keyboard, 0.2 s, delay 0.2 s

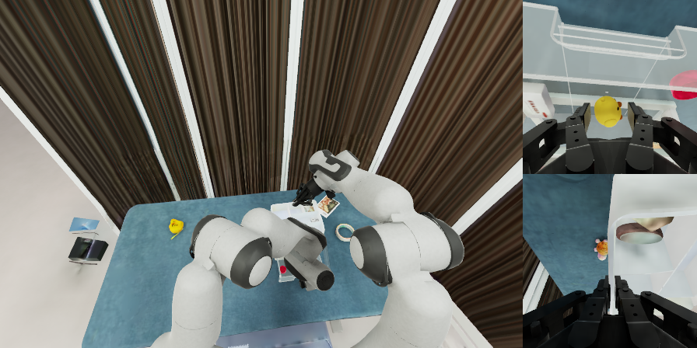R 138 862 662, -62 78 -8, 13 0 -99, 5. L 140 1071 498, -18 77 61, -96 0 -28, 44. Camera 1103, -2 71 70, 100 2 0

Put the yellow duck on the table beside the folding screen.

R> x5 L> x44
